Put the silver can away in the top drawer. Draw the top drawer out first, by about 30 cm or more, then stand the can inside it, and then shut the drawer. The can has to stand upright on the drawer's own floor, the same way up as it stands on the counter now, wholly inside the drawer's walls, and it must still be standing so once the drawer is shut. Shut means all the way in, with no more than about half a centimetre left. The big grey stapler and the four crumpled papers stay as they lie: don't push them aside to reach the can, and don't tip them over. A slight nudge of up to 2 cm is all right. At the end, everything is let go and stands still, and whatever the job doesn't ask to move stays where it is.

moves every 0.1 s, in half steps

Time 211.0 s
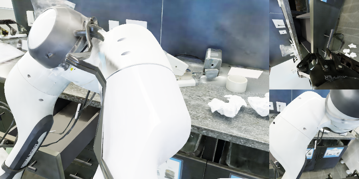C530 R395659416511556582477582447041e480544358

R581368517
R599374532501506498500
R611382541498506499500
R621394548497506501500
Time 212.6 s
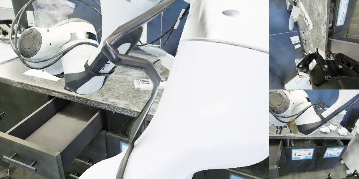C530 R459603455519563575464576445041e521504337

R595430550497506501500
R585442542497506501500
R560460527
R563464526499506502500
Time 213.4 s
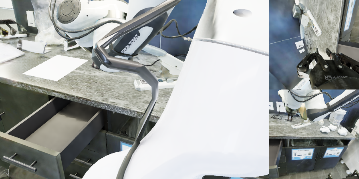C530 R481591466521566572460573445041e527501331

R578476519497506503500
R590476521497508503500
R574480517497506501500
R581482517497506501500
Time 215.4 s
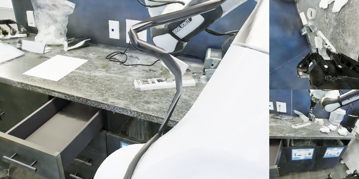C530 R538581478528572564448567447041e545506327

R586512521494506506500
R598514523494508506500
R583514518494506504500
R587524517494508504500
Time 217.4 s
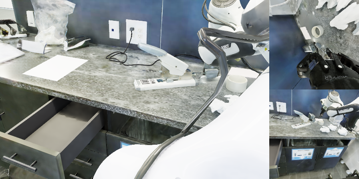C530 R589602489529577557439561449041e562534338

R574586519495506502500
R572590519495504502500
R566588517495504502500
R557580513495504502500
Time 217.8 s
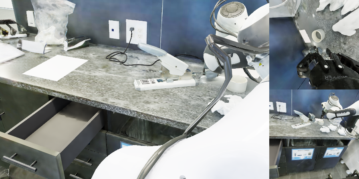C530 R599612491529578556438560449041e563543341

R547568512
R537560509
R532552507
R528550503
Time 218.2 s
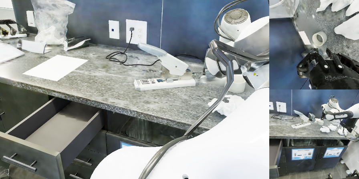C530 R603617493529578556437559449041e563550344

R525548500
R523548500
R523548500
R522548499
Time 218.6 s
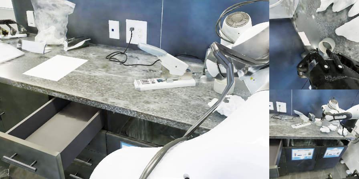C530 R604619494529578555437559450041e563552345

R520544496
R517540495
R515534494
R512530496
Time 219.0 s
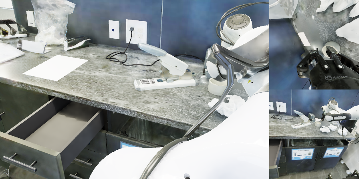C530 R606621494529578555437559450041e563554345

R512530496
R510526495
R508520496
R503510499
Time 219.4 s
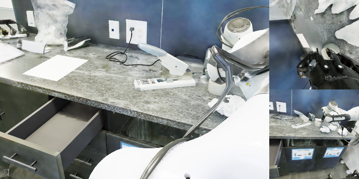C530 R607625493529579554437558449041e562556346

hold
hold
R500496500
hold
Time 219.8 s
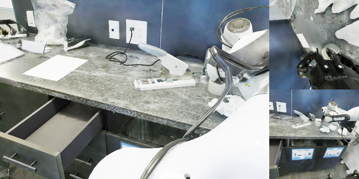C530 R607625494529579554437558449041e562557346

hold
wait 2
R475494491493500508500
R450488485488502517500
R421490477479502524500
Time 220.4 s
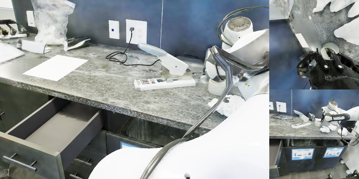C530 R604625493526581553433555449041e562556347

R402488470476500528500
R405490469477498524500
R414510472478498520500
R428528475481498517500
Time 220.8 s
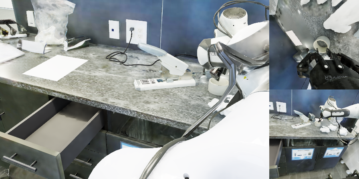C530 R592625492516588545428541445041e560554347

R446534479485500514500
R463538489489500509500
R480540497492500506500
R490540503494500504500
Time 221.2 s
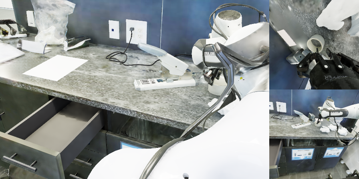C530 R586630491512591540426535442041e559555348

R498536506
R502528507
R504524506
R504520506
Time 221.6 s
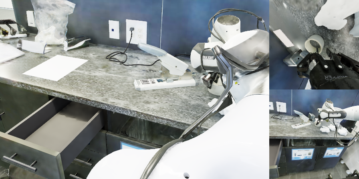C530 R586635492511591540426534442041e558558350

R505520504
R505520504
R505520504
R506514502
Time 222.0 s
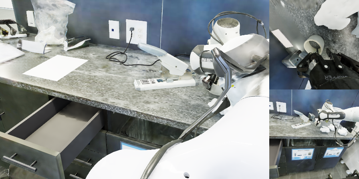C530 R586637493511591540426534442041e557560351

R506510502
R504506499
R505504498
R505504498
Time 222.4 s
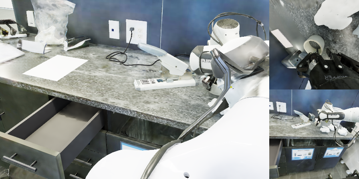C530 R586638493511591540426534442041e556561351

R503504497
R503504497
hold
hold
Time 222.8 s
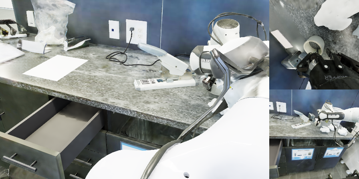C530 R586638493511591539426534442041e556562352

hold
hold
hold
R500498500500500500460
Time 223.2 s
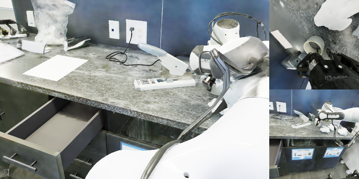C530 R587638493511591539426534442039e556562352

R500498500500500500460
R500498500500500500464
R500500500500500500474
R500500500500500500484
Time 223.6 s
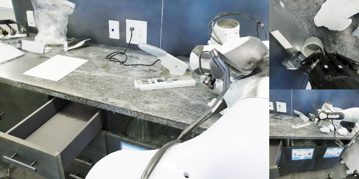C530 R587638493511592539426534442010e556562352

R500500500500500500491
R500500500500500500491
R500500500500500500491
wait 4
R500482500
R500464500
R501430498
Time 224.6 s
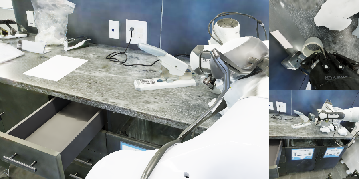C530 R587637493511592539426533442010e556561352

R501398496
R504366489
R505348479
R504342463
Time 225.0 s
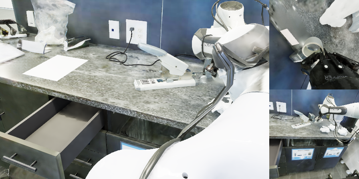C530 R588620494512591540425534443010e556554351

R502346450
R503352437
R504358427
R503362423
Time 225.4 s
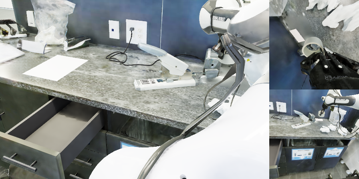C530 R590598489511591541425534444010e559542345

R505364419
R504368421
R503372423
R501386429
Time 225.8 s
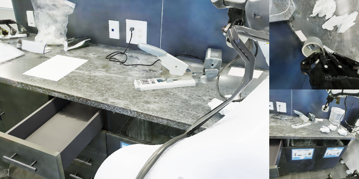C530 R593578481510591540425534443010e561532338

R500398434
R496434450
R493466464e508470465
R492490474e509482474
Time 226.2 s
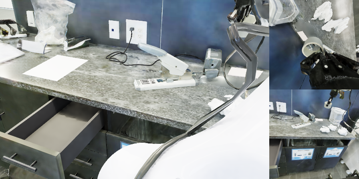C530 R593568476510591540425533443010e561526334

R492500480
R496500486
R500498487
R501494490
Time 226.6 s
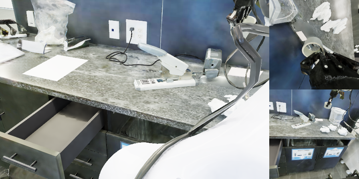C530 R592568475509592539425532442010e562526333

R503494492
R502494494
R501494498
R502494501
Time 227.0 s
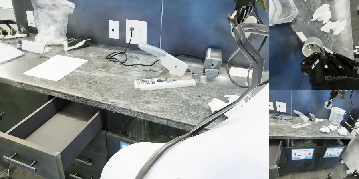C530 R592568473510592538426533441010e562525331

R501496503
R502498505
R502500505
R502502505
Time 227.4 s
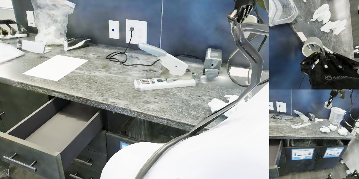C530 R592567473511592538426533442010e562525331

R503502503
R503502503
R503502503
R501502503
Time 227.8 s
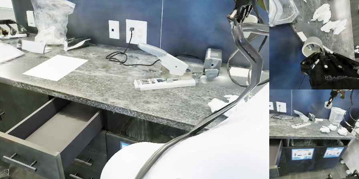C530 R592567473511591539426534442010e562525331

hold
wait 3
R470506500499496502491
R441510499499494502491
R415514496497492503491
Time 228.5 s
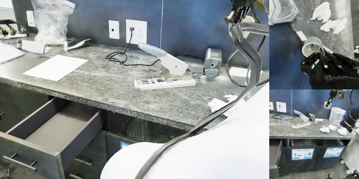C530 R589569474510592539427533441010e562524331

R397512492496492505491
R417504488497494503491
R419502485497494503491
R419502485497494503491
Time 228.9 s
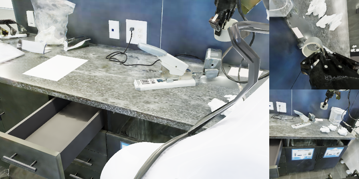C530 R576571475508592537428532438010e561522331

R410504484496492505491
R402506483496492505491
R398504482495490507491
R396504483495490507491
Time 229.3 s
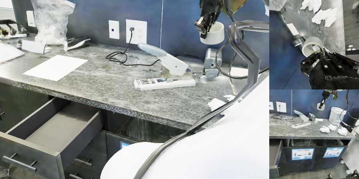C530 R563574474506593536431529434010e560521330

R420498485496494505491
R420496487498494506491
R415496488497494508491
R403496487497492508491
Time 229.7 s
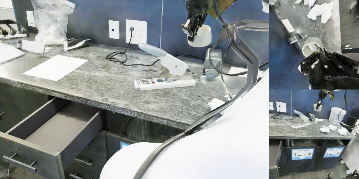C530 R551576473504594534433528431010e558520331

R419492489497492508491
R415490490495492507491
R413488489495492507491
R403490487495492507491
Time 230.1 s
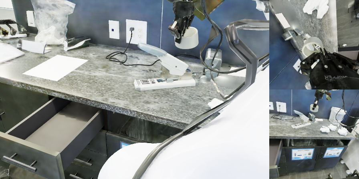C530 R540578473501594533435525428010e556519332

R420488487496494505491e492498506
R416486486496494505491e491498507
R416486486496494505491
R408488485494492504491
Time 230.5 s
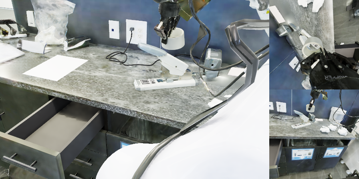C530 R527578472498595532437524426010e554519333

R428490488494494504491
R424488488492492504491
R420486487492492504491
R409486488492492506491
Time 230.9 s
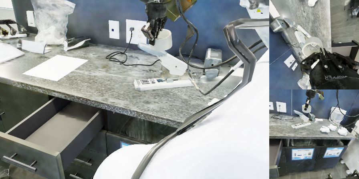C530 R517579471497595530439522424010e552519336

R425484489494494506491
R422486488494494506491
R417486488494492506491
R407488487491492507491
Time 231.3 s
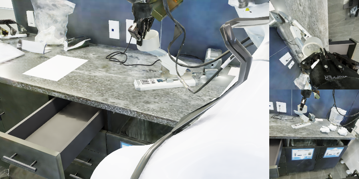C530 R504579471495596529442521421010e548519338

R424488486491494507491
R420492485491492507491
R418496486490492509491
R410502486490492509491
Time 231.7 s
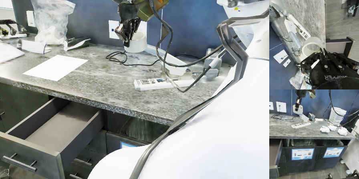C530 R492580469493596527445519419010e545519341

R402510483490492509491
R399518480490490509491
R403522479489490509491
R409530475489492509491
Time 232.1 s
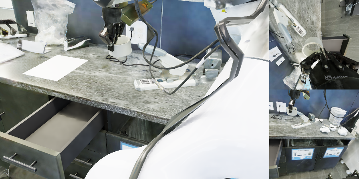C530 R478584467490596524448516416010e541520345

R412536474490492509491
R412540472491492507491
R437526480493494508491
R438530483495494507491e495526520
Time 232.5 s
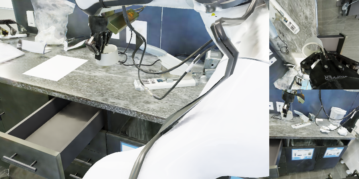C530 R467590463488597520451512414010e539523348

R436534482497492508491
R426542481497492508491
R438534485497494508491
R433536485497494508491
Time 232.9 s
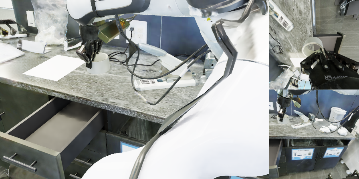C530 R459597459486598517453509412010e537525350

R431538485498492506491
R426542483498492506491
R437532487500494506491
R435534486500494506491
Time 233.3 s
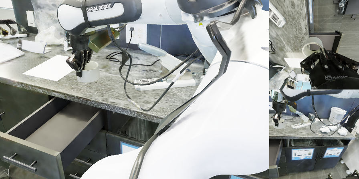C530 R450604456484598515456507410010e535528353

R434538483500494506491
R426544481498492506491
R438534485498494506491
R433536485498494506491
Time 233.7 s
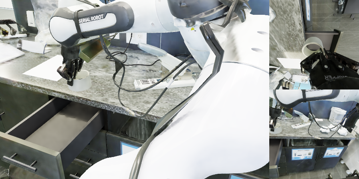C530 R441611452483598513459505409010e532531355

R431538487498494506491
R423544484497492508491
R436534489498494506491
R436540490498494506491
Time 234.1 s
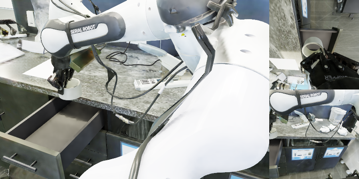C530 R434618449481598511461503408010e529534357

R437546493500494506491
R432554495500494506491
R429564497498494506491
R427570498498496506491
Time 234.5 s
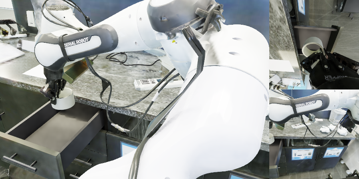C530 R426628446480598509465502406010e525539360

R433566504498496506491
R438564508498498506491
R447558511500498506491
R455550514500498506491
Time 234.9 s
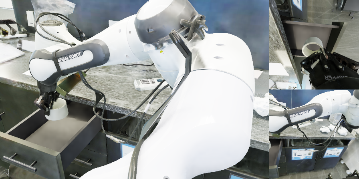C530 R419638444479598508466500406010e520545363

R466534514
R471528515
R473522516
R475522517
